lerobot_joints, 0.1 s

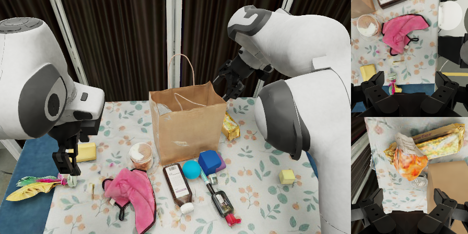R joints 17 39 -21 -87 48 111 12, 684 -126 147, -6 52 -85, -99 -16 -3, 85. L joints 0 -40 1 -154 0 112 45, 325 253 290, -3 0 -100, -100 -1 3, 85. Camera -9 29 818, 65 0 -76, 0 -100 0
{"right_j1.pos": 17.1, "right_j2.pos": 39.2, "right_j3.pos": -21.3, "right_j4.pos": -87.0, "right_j5.pos": 48.4, "right_j6.pos": 110.5, "right_j7.pos": 11.9, "right_grip.pos": 100, "left_j1.pos": -0.4, "left_j2.pos": -39.8, "left_j3.pos": 0.9, "left_j4.pos": -153.9, "left_j5.pos": 0.4, "left_j6.pos": 112.3, "left_j7.pos": 44.9, "left_grip.pos": 100}

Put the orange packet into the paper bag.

{"right_j1.pos": 19.4, "right_j2.pos": 41.5, "right_j3.pos": -22.7, "right_j4.pos": -87.9, "right_j5.pos": 45.5, "right_j6.pos": 114.4, "right_j7.pos": 13.8, "right_grip.pos": 100, "left_j1.pos": -0.4, "left_j2.pos": -39.8, "left_j3.pos": 0.9, "left_j4.pos": -153.9, "left_j5.pos": 0.4, "left_j6.pos": 112.3, "left_j7.pos": 44.9, "left_grip.pos": 100}
